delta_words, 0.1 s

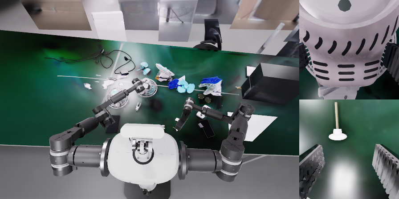R 252 1267 510, -1 100 0, 60 0 80, 51. L -52 1224 887, 20 86 46, 91 1 -41, 80. Camera 1336, 0 86 52, 100 0 0

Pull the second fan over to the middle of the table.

R right 0 open 1 L right 1 down 2 away 1 tipaway 0
